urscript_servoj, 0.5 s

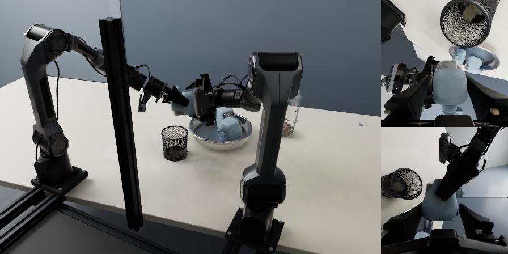R joints 22 93 -43 -73 -48 -30, 308 -18 187, 31 87 -38, 38 26 89, 82. L joints -13 96 -49 -84 46 -95, 293 9 186, 20 -84 -50, 75 46 -47, 80. Camera -594 -331 649, 82 28 -50, 33 -94 0
servoj([0.3879, 1.6282, -0.7472, -1.2814, -0.8367, -0.5220]) # right
rq_move(44) # right
servoj([-0.2331, 1.6814, -0.8614, -1.4700, 0.8085, -1.6544]) # left
rq_move(51) # left

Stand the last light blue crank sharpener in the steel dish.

rq_move(147) # right
servoj([-0.2384, 1.6919, -0.8756, -1.4788, 0.7920, -1.6464]) # left
rq_move(50) # left
